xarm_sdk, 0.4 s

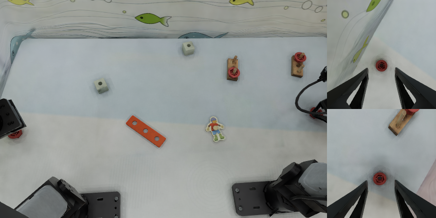R 199 -395 47, 27 5 -96, 39 -92 6, 57. L 190 390 60, 28 21 -94, 49 -87 -5, 58. Camera -8 50 574, 40 -5 -92, -7 -100 3
right.set_servo_cartesian([199.1, -394.6, 46.7, 176.2, -15.5, 23.9])
right.set_gripper_position(497)
left.set_servo_cartesian([189.8, 390.4, 59.6, -176.9, -20.2, 28.1])
left.set_gripper_position(505)

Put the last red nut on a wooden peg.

right.set_servo_cartesian([198.9, -394.7, 46.7, 176.2, -15.5, 23.9])
right.set_gripper_position(505)
left.set_servo_cartesian([189.7, 393.1, 45.7, -178.8, -18.6, 27.7])
